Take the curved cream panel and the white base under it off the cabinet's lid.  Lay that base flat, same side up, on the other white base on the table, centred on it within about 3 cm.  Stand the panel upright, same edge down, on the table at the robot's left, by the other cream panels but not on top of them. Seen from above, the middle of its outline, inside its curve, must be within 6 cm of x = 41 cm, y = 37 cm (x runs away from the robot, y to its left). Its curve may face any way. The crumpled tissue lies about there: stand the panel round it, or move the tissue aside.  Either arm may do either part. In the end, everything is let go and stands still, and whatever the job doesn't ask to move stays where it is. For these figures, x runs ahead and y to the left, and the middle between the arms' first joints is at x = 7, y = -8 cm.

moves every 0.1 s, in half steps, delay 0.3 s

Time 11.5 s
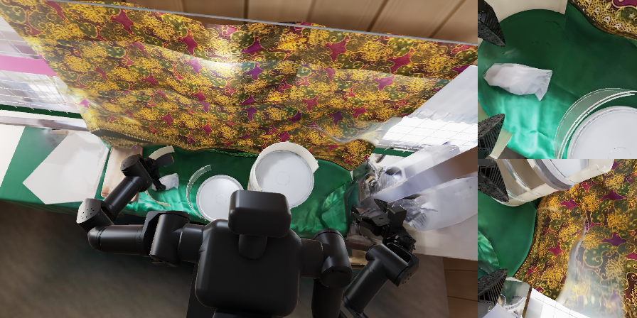C570 R630787309480559578597504522095e581763204 L410854350514599505538500407095e391742276

hold
L503530499498504499491
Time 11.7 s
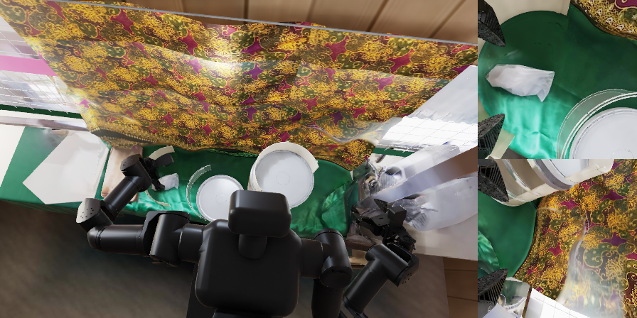C570 R630787309480559578597504522095e581763204 L410854350513599506538500408095e391742276

L502560501498508499491
L503572499498508499492
L499570502500508500500
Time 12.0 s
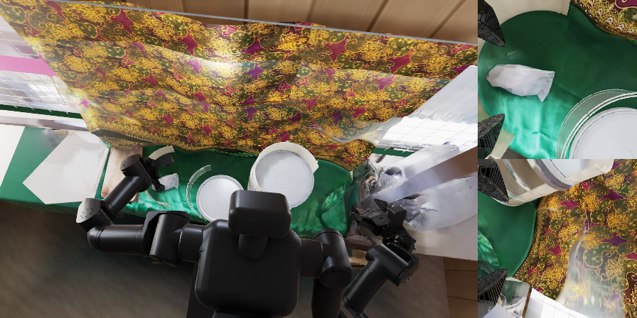C570 R630787309480559578597504522095e581763204 L410854350513599506537500407095e391742277

L499572504500508500500
L499570502500506500500
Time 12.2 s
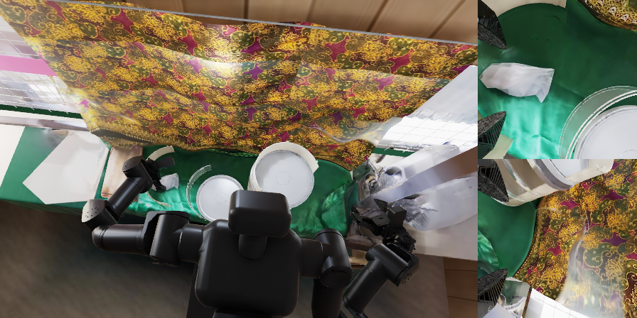C570 R630787309480559578597504522095e581763204 L410861350513599505534500406088e394746278

L499540502500502500463
L497512501500500500463
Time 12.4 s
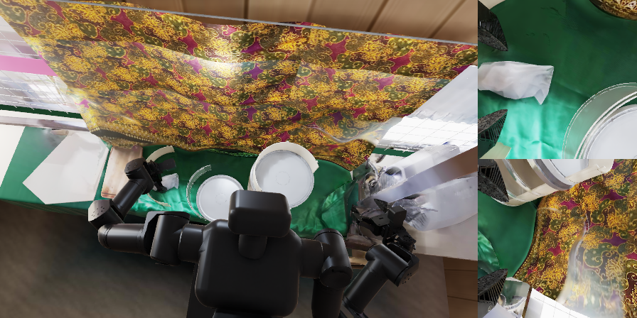C570 R630787309480559578597504522095e581763204 L410868350513599504531500405086e397751279

L497500503500500500469
L497500503500500500485
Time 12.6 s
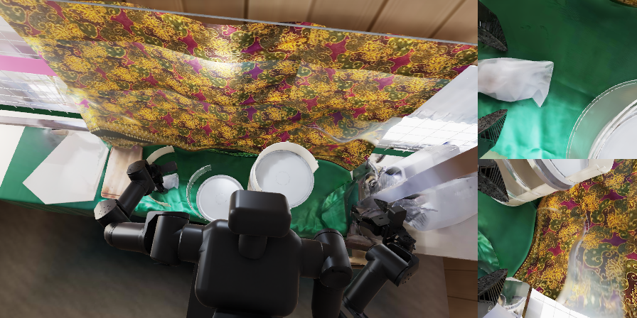C570 R630787309480559578597504522095e581763204 L410874350514599504529500404083e400754281

L497500501499500502487
L497502501499500502487
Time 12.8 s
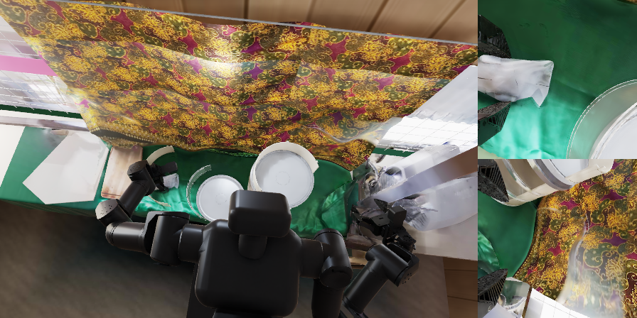C570 R630787309480559578597504522095e581763204 L410875350514599504528500404063e401755281

L500502500500500500487
L515494506
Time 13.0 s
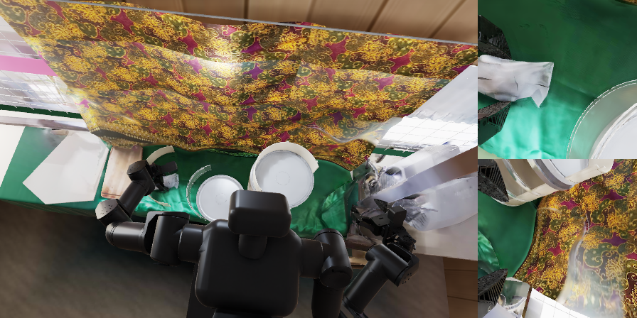C570 R630787309480559578597504522095e581763204 L410875350514599504528500404063e401755281

L529486514
L555488524
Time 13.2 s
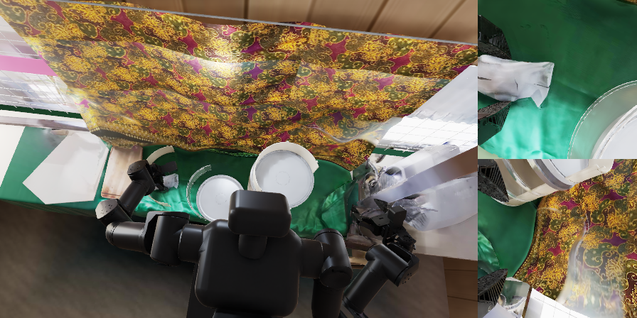C570 R630787309480559578597504522095e581763204 L410875350513599504528500404063e401755281

L573494533
L571498528501502496492
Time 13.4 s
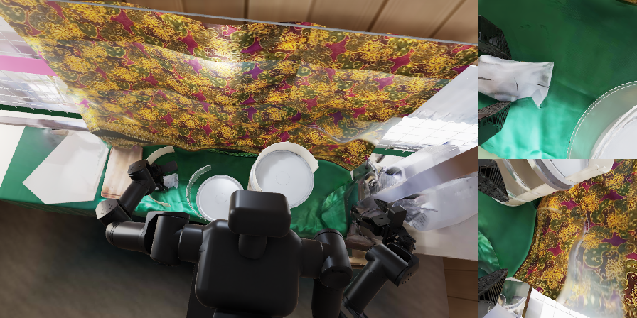C570 R630787309480559578597504522095e581763204 L411874350513599503529500404062e401755281

L536498517501502498519
L510498506500500500521
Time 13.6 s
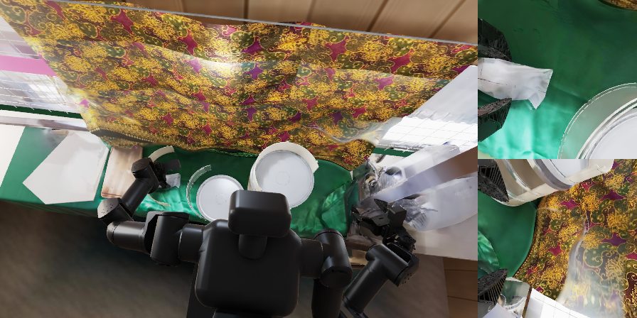C570 R630787309480559578597504522095e581763204 L415873353512599503529500404054e402756282

L504500501500500500516
L504500501500500500506
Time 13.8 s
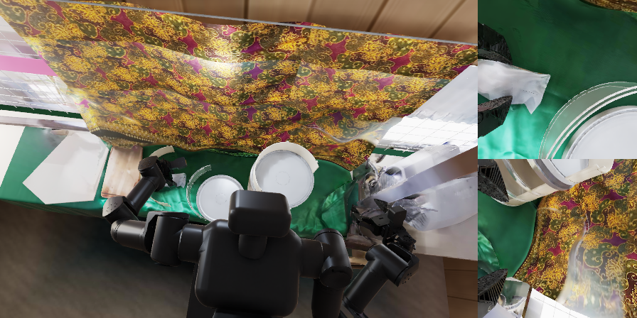C570 R630787309480559578597504522095e581763204 L421873355513599504528500404052e404757284

L504500501
L504500501
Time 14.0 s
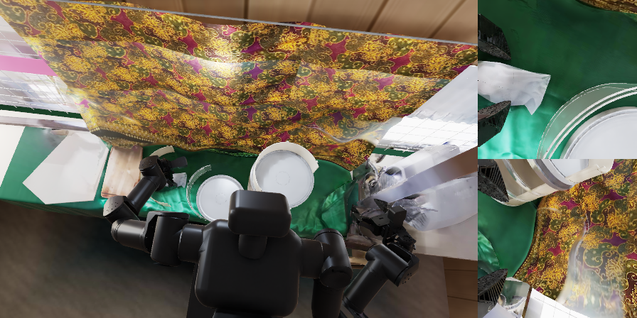C570 R630787309480559578597504522095e581763204 L422873355513599504529500404067e405758284

L506498502
L506498502
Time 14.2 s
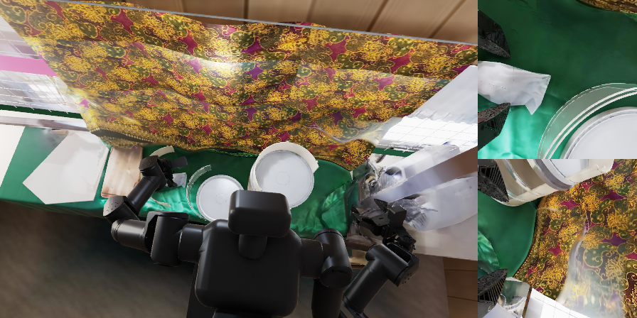C570 R630787309480559578597504522095e581763204 L422873355513599504529500404070e405758284

L500452500501496498500
L497406497500492500500
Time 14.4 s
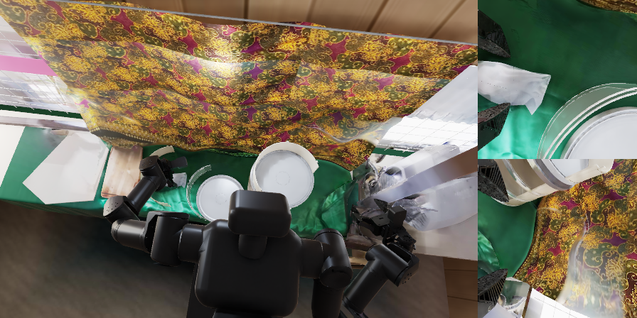C570 R630787309480559578597504522095e581763204 L422873355513599504529500404070e405758284

L489382500502492501485
L495384496501494498485
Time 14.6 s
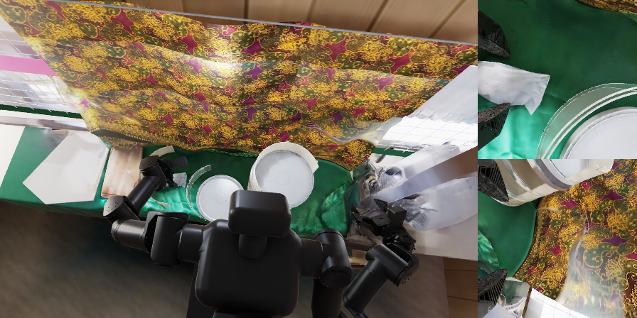C570 R630787309480559578597504522095e581763204 L422872355513599503529499404070e403757284

L491386494500492500479
L493384497502492501486
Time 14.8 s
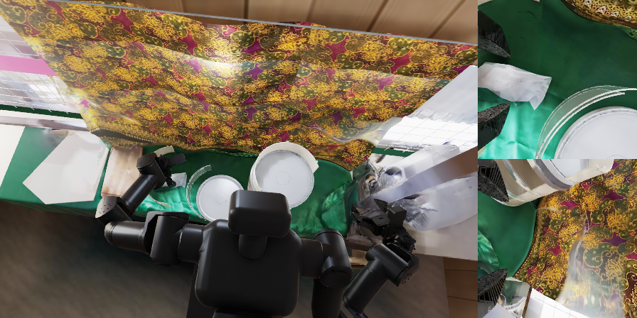C570 R630787309480559578597504522095e581763204 L421861355513599504533499406069e399752282

L495382496502492501491
L491382496502492501500
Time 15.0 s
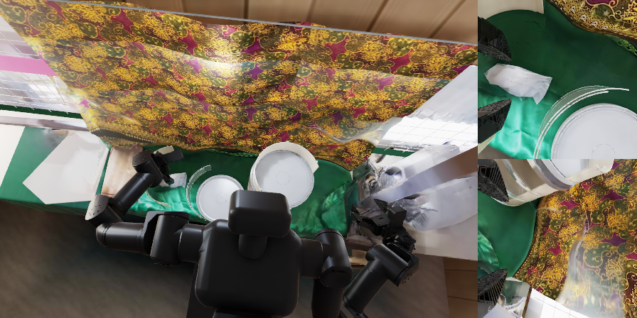C570 R630787309480559578597504522095e581763204 L421849354514599504536499407057e394746280

L496430499
L497478501
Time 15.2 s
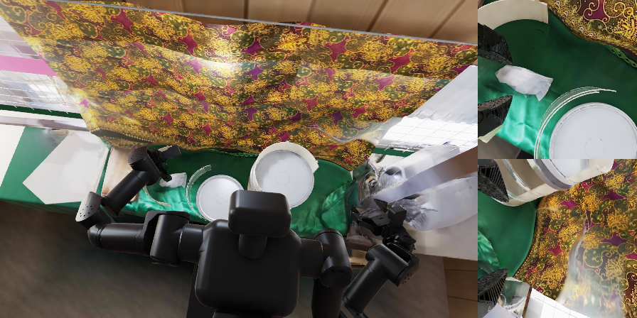C570 R630787309480559578597504522095e581763204 L420838354513599505539499408048e390739279

L500504494
hold
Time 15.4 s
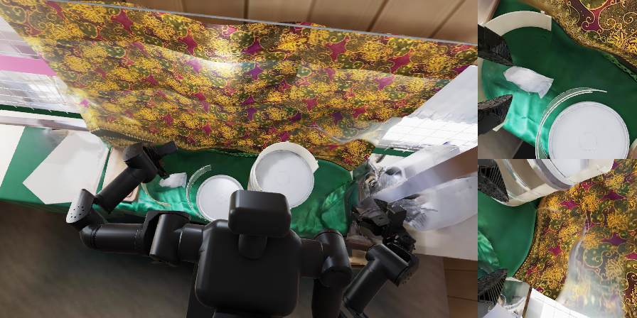C570 R630787309480559578597504522095e581763204 L420827354513599506542500409046e387733278

hold
hold
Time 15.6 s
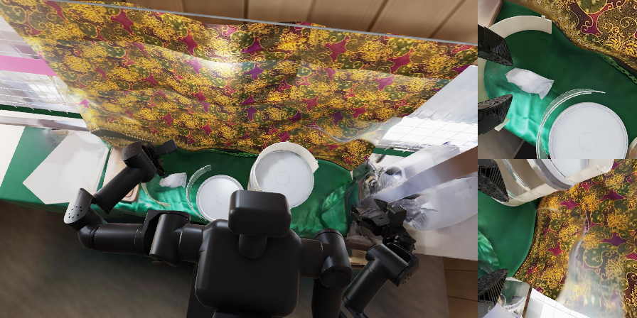C570 R630787309480559578597504522095e581763204 L419826354513599506542500409046e386732278

hold
L506500502e501502503
